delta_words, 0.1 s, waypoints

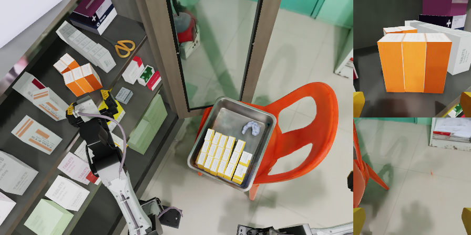R 548 952 169, 17 54 82, 97 3 -22, 94. L -365 728 390, -42 5 90, 91 0 42, 93. Camera 1251, -10 91 39, 99 11 0

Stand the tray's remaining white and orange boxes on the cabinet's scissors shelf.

R right 0 tipaway 0 L right 12 up 4 near 17 cw 1 open 1
